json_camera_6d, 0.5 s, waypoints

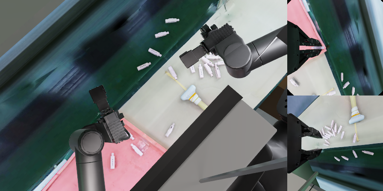R 233 -211 1279, 8 -17 98, -58 -81 -9, 49. L -124 80 1286, -14 -5 99, 90 -42 11, 14. Camera 1331, 0 -27 -96
{"right": {"position": [0.233, -0.211, 1.279], "rotation": [-0.811, 0.563, 0.162, -0.580, -0.809, -0.094], "gripper": 0.049}, "left": {"position": [-0.124, 0.080, 1.286], "rotation": [-0.408, -0.907, -0.105, 0.902, -0.418, 0.107], "gripper": 0.014}}

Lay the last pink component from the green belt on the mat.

{"right": {"position": [0.233, -0.211, 1.279], "rotation": [-0.810, 0.564, 0.161, -0.581, -0.808, -0.092], "gripper": 0.050}, "left": {"position": [-0.049, 0.080, 1.286], "rotation": [-0.122, -0.989, -0.080, 0.992, -0.125, 0.036], "gripper": 0.000}}
